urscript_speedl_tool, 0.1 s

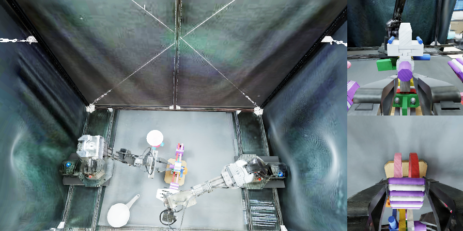R 13 1117 91, 4 97 23, -98 -1 20, 44. L -2 1105 219, 99 2 -14, -14 0 -99, 19. Camera 1240, 1 90 44, 100 -1 0

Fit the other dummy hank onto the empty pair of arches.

speedl(in_tool([0.012, 0.004, 0.001, 0.02, -0.47, 0.00]), a=5) # right
rq_move(255) # right
speedl(in_tool([0.000, 0.000, 0.000, 0.00, 0.00, 0.00]), a=5) # left
rq_move(222) # left
